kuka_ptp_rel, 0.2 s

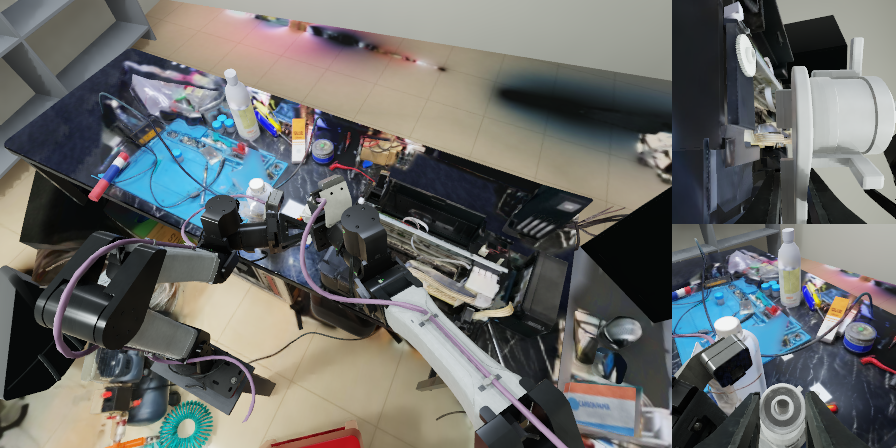R joints 54 117 88 13 -2 2, 353 193 240, 53 80 -26, 83 -56 -4, 23. L joints 8 89 21 53 62 -68, 330 208 154, 58 -81 -11, -6 -18 98, 11. Camera 48 8 783, 45 21 -87, 43 -90 0

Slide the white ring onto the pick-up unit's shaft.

R: PTP_REL {A1 -0.01, A2 0.84, A3 1.07, A4 -0.21, A5 -0.01, A6 0.00}
R: GRIP(16.1)
L: PTP_REL {A1 -0.24, A2 -0.01, A3 0.02, A4 0.25, A5 0.17, A6 0.09}
L: GRIP(0.0)
